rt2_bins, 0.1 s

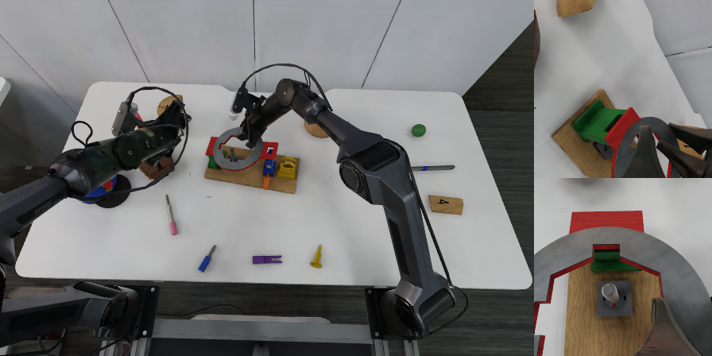R 458 61 119, 11 56 -82, 98 -19 -1, 33. L 385 203 229, 73 -21 -65, 48 -51 71, 56. Camera -12 3 765, 44 -2 -90, 0 -100 2

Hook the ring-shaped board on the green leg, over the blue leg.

0 128 128 127 131 127 128 255 128 128 128 128 128 128 111
